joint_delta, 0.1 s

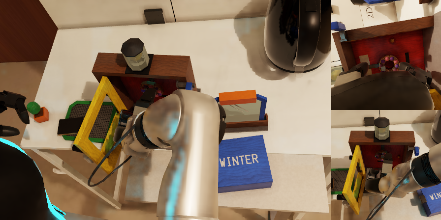R joints -103 -14 125 0 -83 -15 16, 339 21 114, 98 -16 -7, -4 17 -98, 62, tips -32 44 128, -31 116 124, -56 44 54. L joints -75 107 -113 12 -22 -53 10, 222 260 181, -6 -46 -89, 84 -50 20, 17, tips 6 74 129, 2 98 133, 43 41 59. Camera 22 -196 708, 44 27 -86, 21 -96 -20

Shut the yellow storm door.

R502407471389496574529490t500503500i500499500m500500500 L555408475616484367637490t500503499i499498499
